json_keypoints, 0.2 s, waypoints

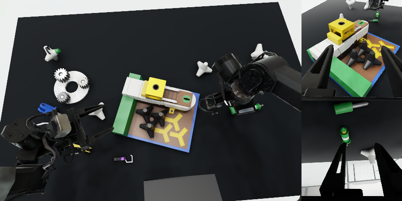R 401 -273 86, 12 -40 -91, 99 10 8, 35. L 346 161 179, 37 -92 -9, -93 -37 -3, 63. Camera 230 41 677, 30 -2 -95, -7 -100 0
{"right": {"points": [386.7, -225.4, 194.9, 373.3, -276.1, 83.5, 428.1, -270.3, 88.0]}, "left": {"points": [301.6, 271.6, 190.3, 307.8, 145.4, 177.7, 384.8, 176.2, 180.1]}}

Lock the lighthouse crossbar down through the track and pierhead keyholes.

{"right": {"points": [376.1, -254.3, 170.2, 358.9, -321.9, 68.9, 411.9, -313.7, 68.7]}, "left": {"points": [301.4, 271.6, 190.4, 307.4, 145.3, 177.8, 384.9, 176.3, 180.3]}}
